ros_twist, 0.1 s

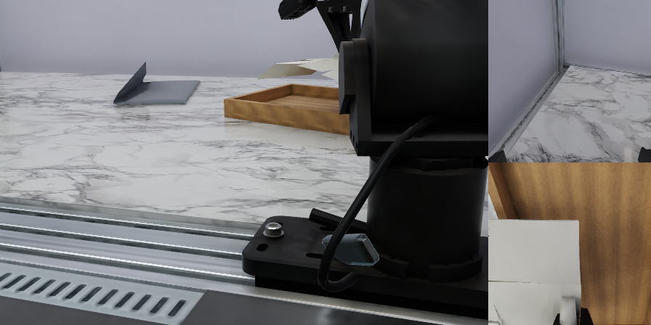R 392 -299 91, -8 -1 -100, 89 -46 -7, 8. L 357 434 127, 94 30 -14, 31 -95 1, 94. Camera -315 -401 161, 91 31 -29, 32 -95 -2

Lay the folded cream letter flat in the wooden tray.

right_twist: {linear: {x: 0.075, y: -0.028, z: -0.083}, angular: {x: 0.00, y: 0.00, z: 0.00}}
right_gripper: {position: 0.000}
left_twist: {linear: {x: 0.000, y: 0.000, z: 0.000}, angular: {x: 0.00, y: 0.00, z: 0.00}}
left_gripper: {position: 0.094}
